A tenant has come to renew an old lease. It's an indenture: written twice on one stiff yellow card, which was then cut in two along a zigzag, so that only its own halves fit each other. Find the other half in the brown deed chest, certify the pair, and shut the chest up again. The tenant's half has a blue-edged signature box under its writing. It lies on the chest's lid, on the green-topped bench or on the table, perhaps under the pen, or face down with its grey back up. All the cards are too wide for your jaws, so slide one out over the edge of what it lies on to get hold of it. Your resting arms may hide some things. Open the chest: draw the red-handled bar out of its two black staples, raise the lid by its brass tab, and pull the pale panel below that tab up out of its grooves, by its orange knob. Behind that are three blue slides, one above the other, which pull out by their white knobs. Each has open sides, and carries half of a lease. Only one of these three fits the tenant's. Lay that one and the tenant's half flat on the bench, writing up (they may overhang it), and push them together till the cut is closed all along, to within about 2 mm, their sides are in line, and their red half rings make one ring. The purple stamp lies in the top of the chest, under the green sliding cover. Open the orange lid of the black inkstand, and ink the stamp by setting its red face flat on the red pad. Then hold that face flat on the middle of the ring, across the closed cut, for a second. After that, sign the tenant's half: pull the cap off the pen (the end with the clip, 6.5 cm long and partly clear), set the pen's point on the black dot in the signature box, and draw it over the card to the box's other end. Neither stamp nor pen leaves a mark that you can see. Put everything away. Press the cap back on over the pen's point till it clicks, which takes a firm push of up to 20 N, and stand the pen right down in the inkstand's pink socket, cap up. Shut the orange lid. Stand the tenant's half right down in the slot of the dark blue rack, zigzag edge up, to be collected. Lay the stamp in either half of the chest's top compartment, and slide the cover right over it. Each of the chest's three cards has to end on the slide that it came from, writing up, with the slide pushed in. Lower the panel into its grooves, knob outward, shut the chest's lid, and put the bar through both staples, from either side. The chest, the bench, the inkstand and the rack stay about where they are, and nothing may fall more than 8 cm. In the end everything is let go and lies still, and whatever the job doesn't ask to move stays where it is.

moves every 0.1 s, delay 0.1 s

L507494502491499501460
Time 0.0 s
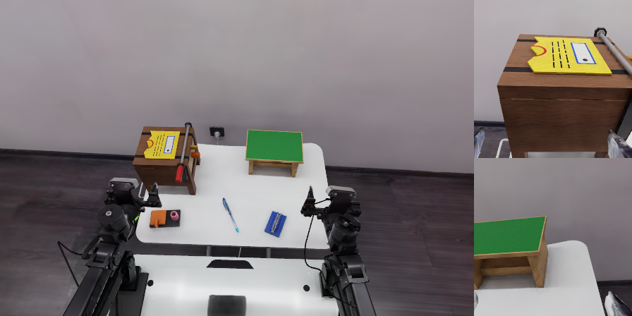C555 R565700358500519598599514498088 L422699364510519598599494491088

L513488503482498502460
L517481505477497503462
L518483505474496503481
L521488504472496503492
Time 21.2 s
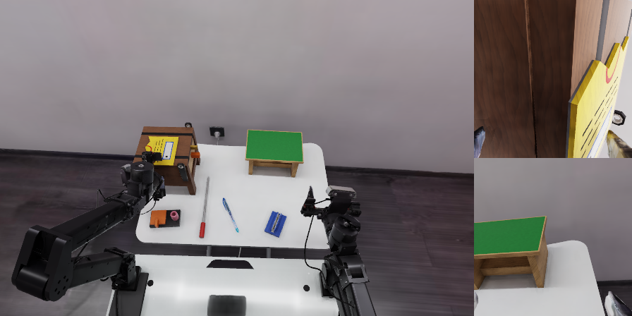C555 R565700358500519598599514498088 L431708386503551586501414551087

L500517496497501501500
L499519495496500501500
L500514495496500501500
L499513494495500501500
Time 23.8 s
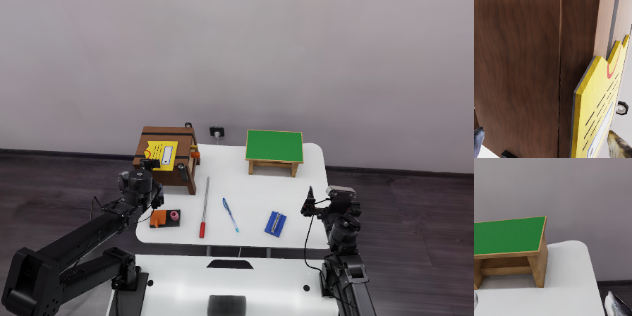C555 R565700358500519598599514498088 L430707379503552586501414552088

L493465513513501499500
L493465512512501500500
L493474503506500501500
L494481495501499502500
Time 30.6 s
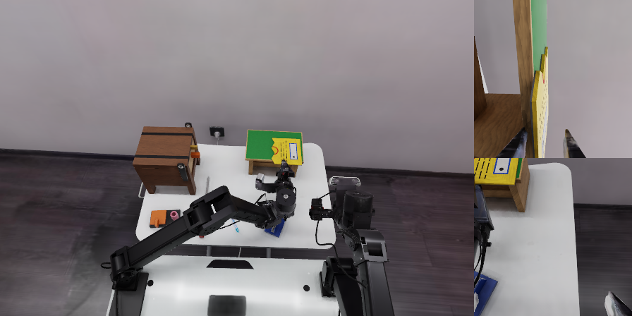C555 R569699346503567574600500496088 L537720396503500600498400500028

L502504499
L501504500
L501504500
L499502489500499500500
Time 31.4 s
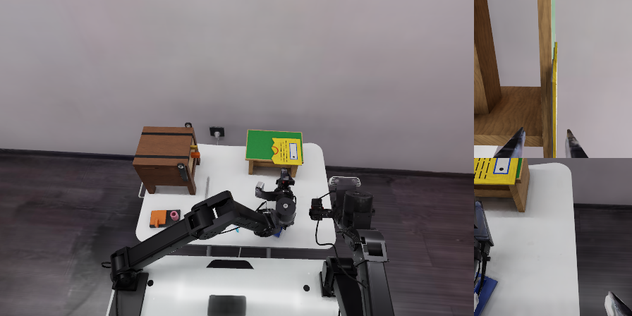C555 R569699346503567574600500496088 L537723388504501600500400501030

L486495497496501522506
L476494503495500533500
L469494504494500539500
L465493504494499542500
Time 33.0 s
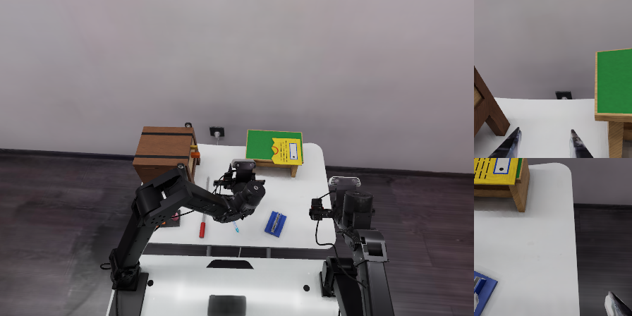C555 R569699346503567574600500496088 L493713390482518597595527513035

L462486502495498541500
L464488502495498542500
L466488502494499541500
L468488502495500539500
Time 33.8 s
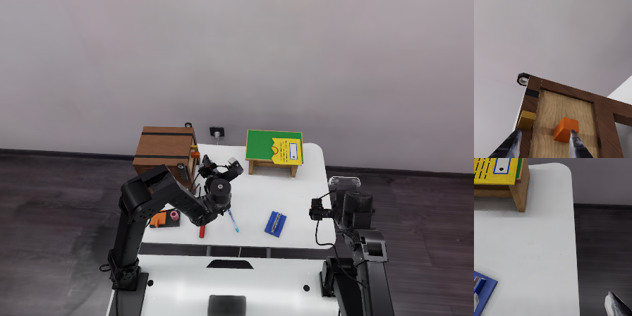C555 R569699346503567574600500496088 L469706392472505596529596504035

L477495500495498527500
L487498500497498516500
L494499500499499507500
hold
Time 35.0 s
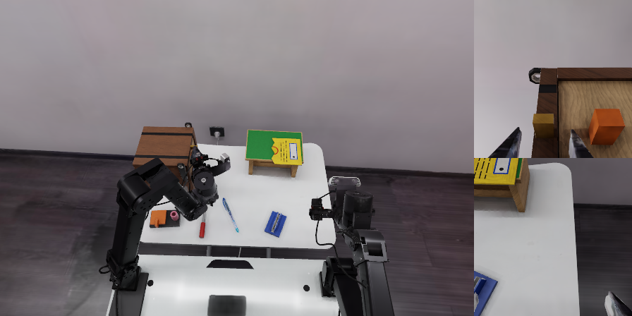C555 R569699346503567574600500496088 L459705400469501595500600499035

L496499506501500499500
hold
hold
L500499500500499500476
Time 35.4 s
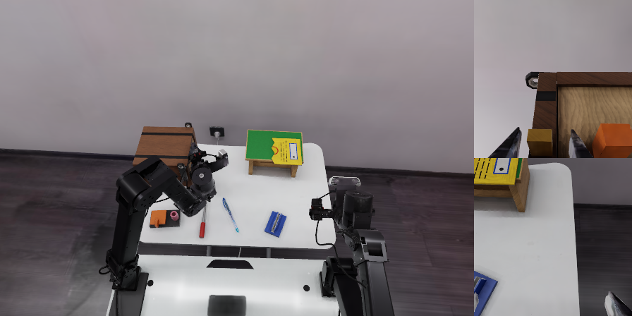C555 R569698346503567574600500496088 L458705403470500595500600500035

L500500499500499500476
L500500499500500500486
hold
hold
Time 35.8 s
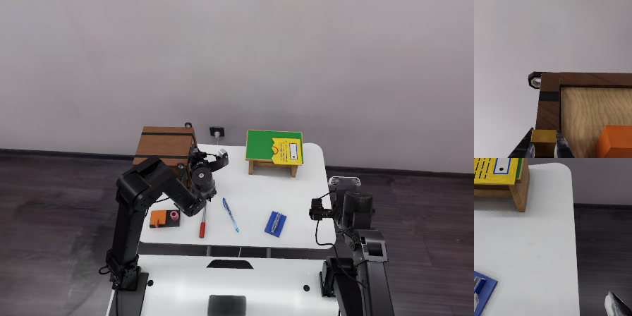C555 R569698346503567574600500496088 L458704403469500595501600501015

hold
L499491500498500493507
L498480500498501487500
L496471500499501481500
L494468501500501478500
L491468500500500477500
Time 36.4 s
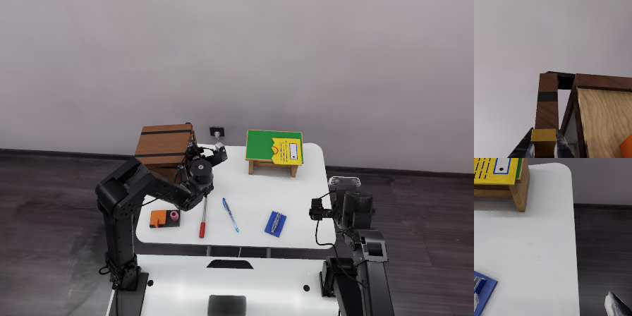C555 R569698346503567574600500496088 L457697403472507596515599497015

L489468500500499477500
L484466500499499475500
L480465500499499473500
L473463500499499469500
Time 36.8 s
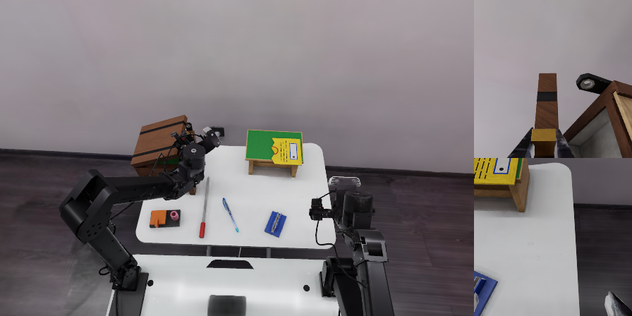C555 R569699346503567574600500496088 L452684403475517595542591495015

L469463500499498468500
L463465500499498466500
L458468500498498465500
L453472500498498464500
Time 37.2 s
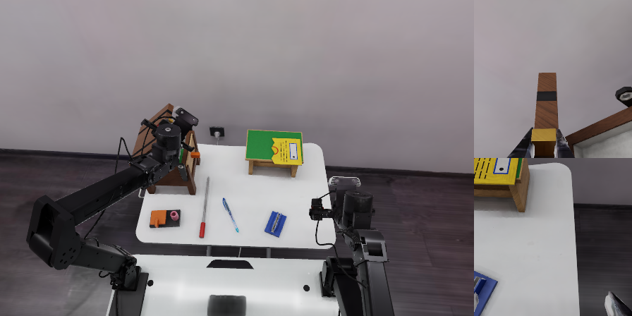C555 R569699346503567574600500496088 L441670404483527595573568494015

L451477500498498465500
L451484500498498466500
L452490500498498468500
L454495500497499469500
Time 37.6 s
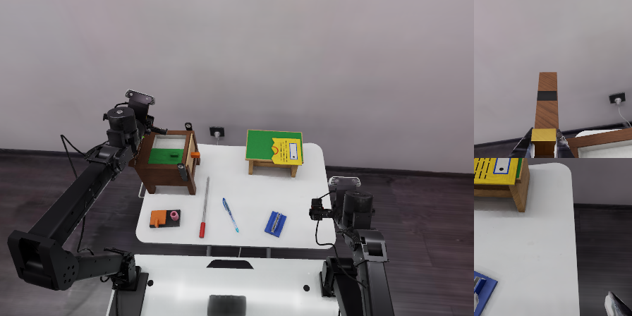C555 R569699346503567574600500496088 L423660404495533594595531494015

L455500500497500470500
L462500501499500475500
L470499501500500479500
L474502501500500483500
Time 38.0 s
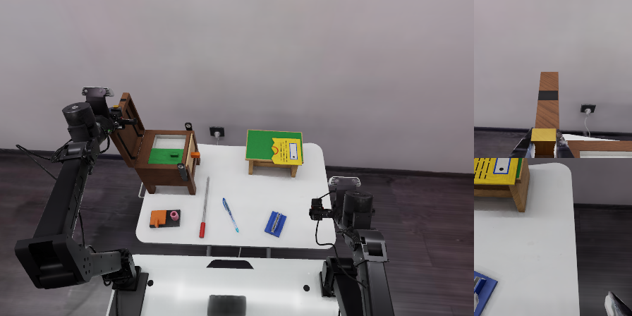C555 R569699346503567574600500496088 L406658405505534594600497496015

L474504501499499484500
L484503500499500490500
L494501500500500496500
hold
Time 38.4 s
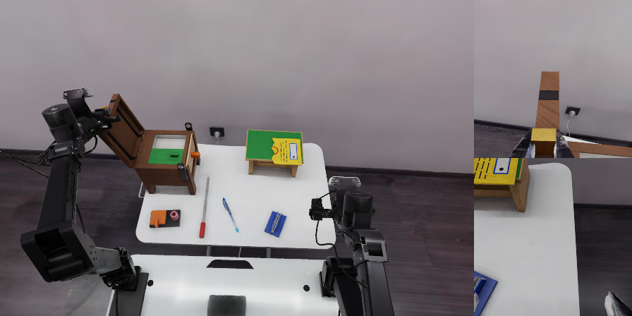C555 R569699346503567574600500496088 L398660405510534594598481497015

hold
hold
R484500509503494502460 L499499500500500500520
R469501519505488504460 L499499500500500500520
R451504528507480506460 L501496489499501500512
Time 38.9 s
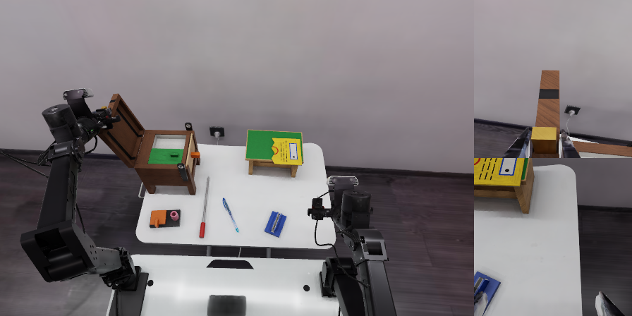C555 R566699348498567575600500502066 L398660405510535593598480497027

R442505532508475507478 L502493479499502500500
R439504532509473507490 L500489474500501500500
R441502532509474507500 L498487476502500501500
R443501531510475506500 L498491486
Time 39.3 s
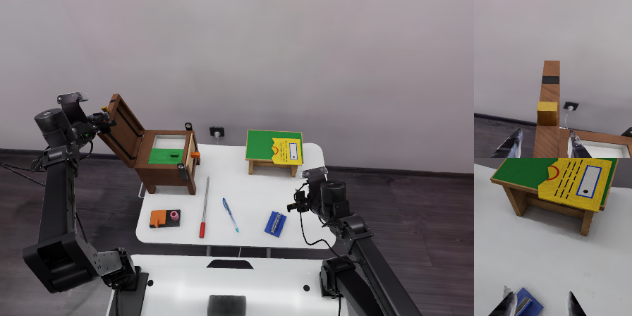C555 R545703359470561574594507532035 L397658398509535593598479498034

R443500530510475507500 L501495495
R442500530510475507500 L502499499
R440499531510474507500 L501498500
R438497532512473508500 L501498500
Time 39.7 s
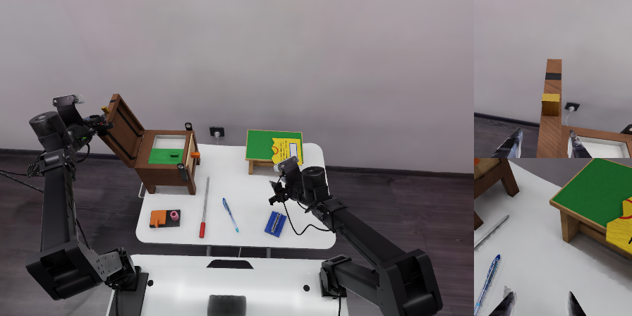C555 R525707371445554564580511559034 L396657396509535593598479499034

R438497531512472508500 L502497500
R438497530511471508500 L501497500
R437498529511471508500 L500497500
R438503526508471507500 L500498500
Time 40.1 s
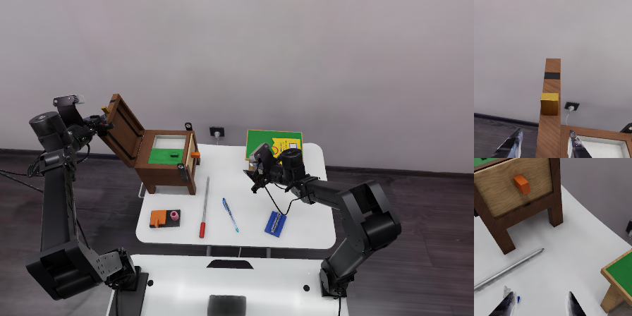C555 R502709385422542546555509583034 L396657396509535593598479498034

R440508523506471506500
R445507521506472505500
R448506519506474505500
R457503516505479505500
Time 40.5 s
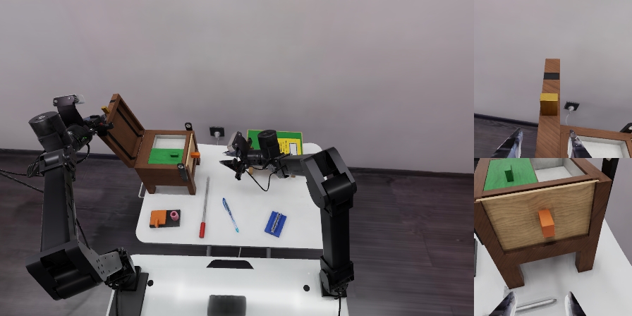C555 R480712397408533520523505597034 L397657396510535593598479498034

R465501514505483504500
R481500506503490502500
R493499499501495501500
R499498495
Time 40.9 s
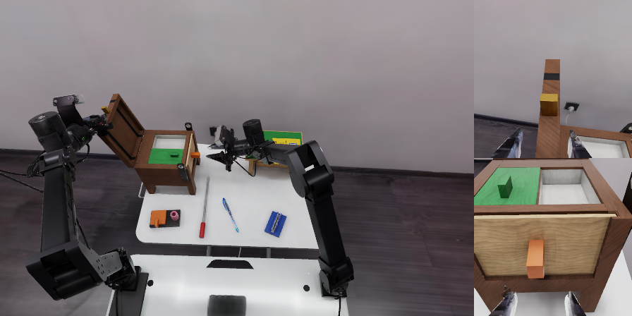C555 R469713403404528506506500600034 L396656396510534593598480498034

R499497496
R499498496
R499498496
R499498497
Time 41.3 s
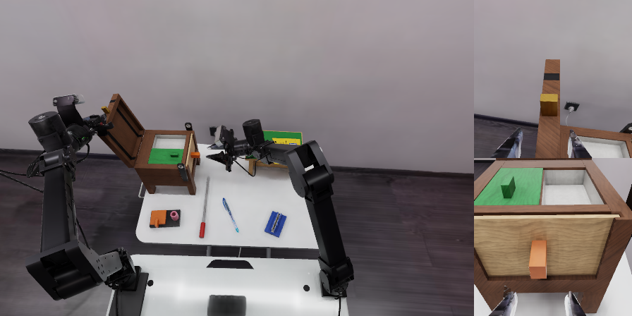C555 R469713403404528505505500600034 L396656396510534593598480498034

R500499498
hold
hold
hold
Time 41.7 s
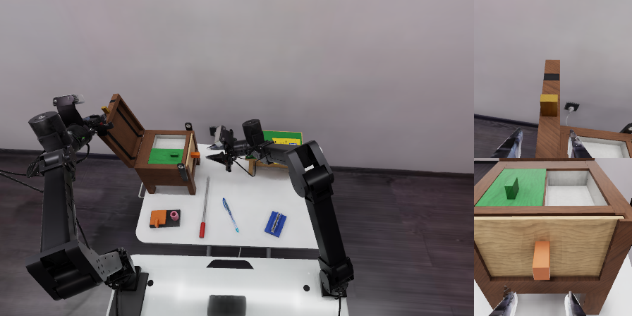C555 R469713402404528504504500600034 L396656396510534593598480497034

R488502501501501500500
R477504502502502501500
R473506503
R478507503
R482506505499502500500
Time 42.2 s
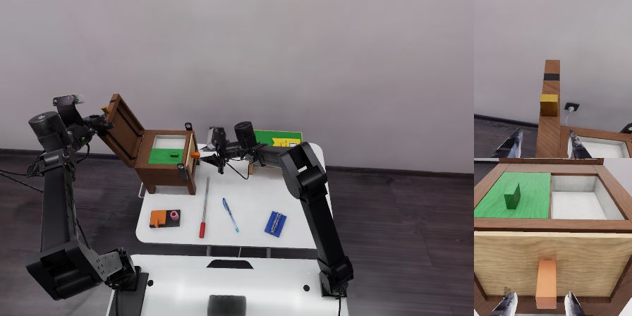C555 R461715401404527504503499600034 L396656396510534593598480497034

R484506506
R490505503499501499500
R496504501
R498502501
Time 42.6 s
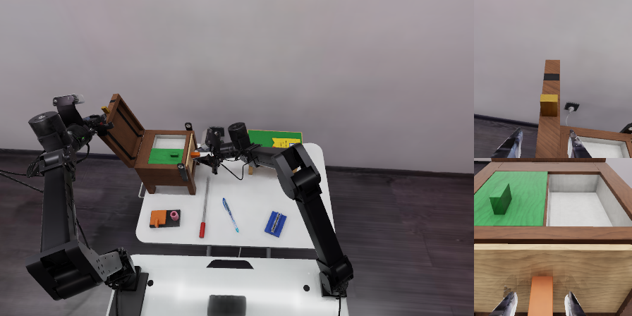C555 R457716402404527504504500600034 L396656396510534593598480497034

R500502502
R500502502500500500466
R500502502500500500466
R500502502500500500479
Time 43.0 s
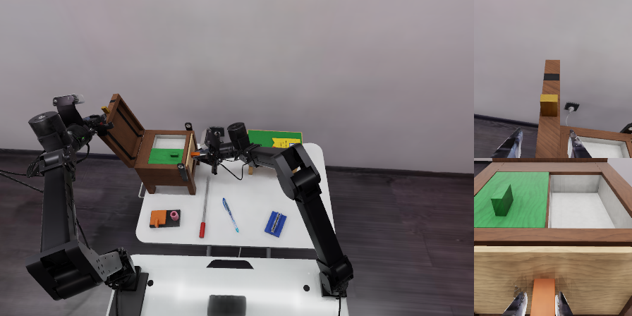C555 R457716402404527504504500600017 L396656396510534593598480497034

R500502500499500500487
R500502500499500500487
R500501500500500500487
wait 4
R500486499499500499490
R501470499498500499490
R501453498
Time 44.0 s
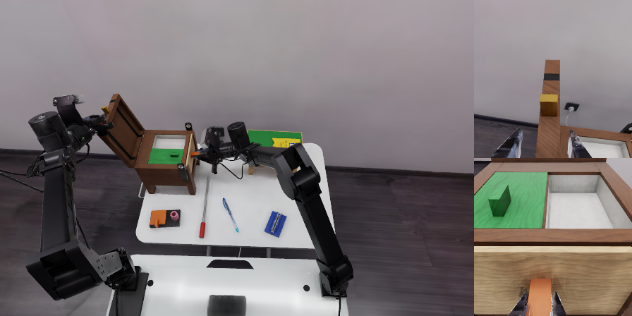C555 R457716402404529504504501600014 L396656396510534593598480497034

R501437497
R499428497502498504490
R499437498503498504490
R500465499502499502490
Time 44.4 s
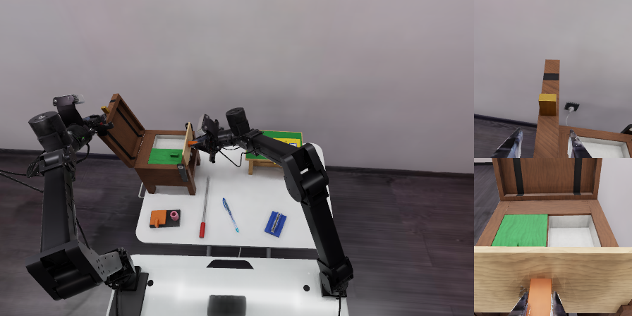C555 R457698402404529504505502600014 L396656396510534593598480497034

R500481499502499502490
R500488499503500502490
R500489499
R500489499
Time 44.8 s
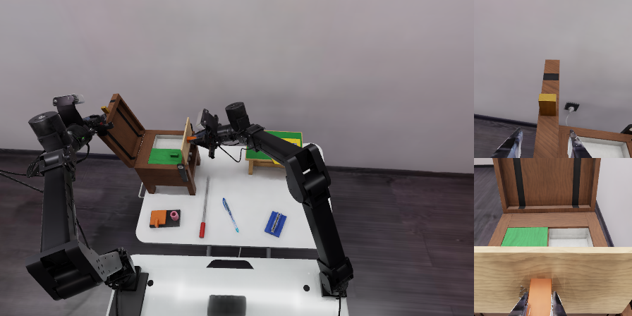C555 R457694402404529504505502600014 L396656396510534593598480497034

R500488499
R500491500
R500496500
hold
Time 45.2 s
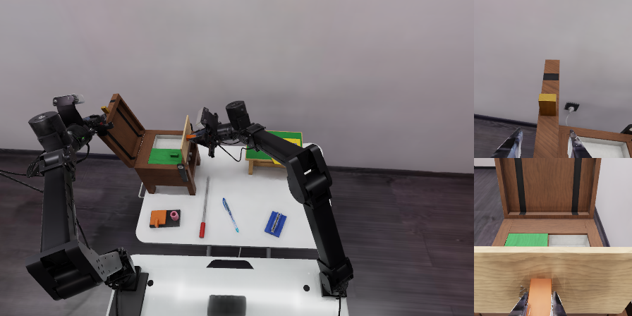C555 R457691402404527504505500600014 L396656396510534593598480497034

hold
R510505498501497495490
R519510496502495489490
R522518495504494483490
R522523498507494481490
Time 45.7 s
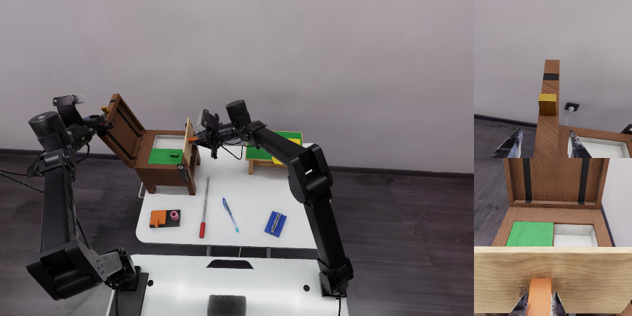C555 R459693401406535501500498600014 L396656396510534593598480497034

R521530497508493478490
R521537496508491475490
R526545493508489470490
R530548492510487466490
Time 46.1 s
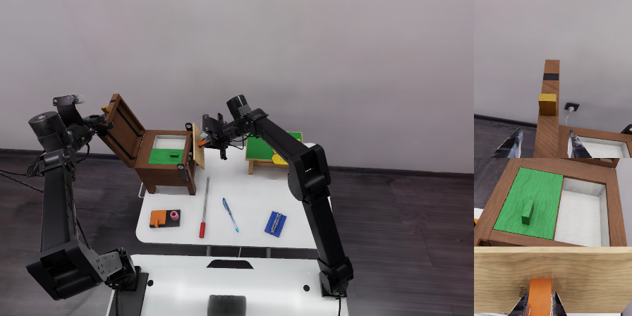C555 R467701401419558498489487599014 L396656396510534593598480497034

R534551491511485462490
R536553489512484460490
R537553489512484459490
R538551491512484459490
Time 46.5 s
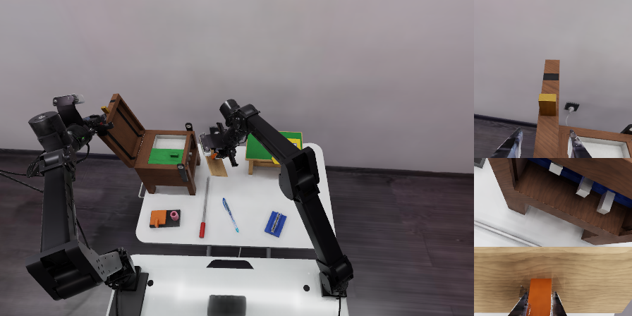C555 R478717398453588499465483592014 L396656396510534593598480497034

R535549496514484460490
R532547501516485461490
R530543500514487465490
R528538499511489469490
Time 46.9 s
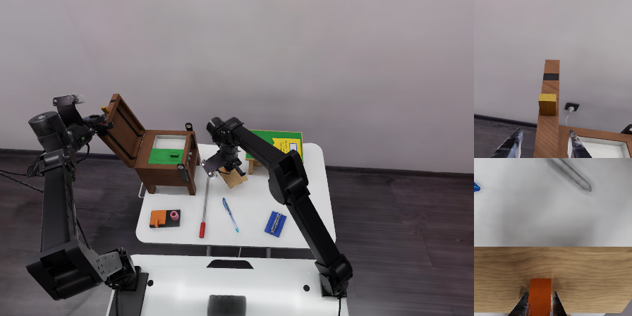C555 R488733397497599511441489580014 L396656396510534593598480497034

R521535499507493479490
R516536500504496486490
R510531497500499493490
R508525495498500495490
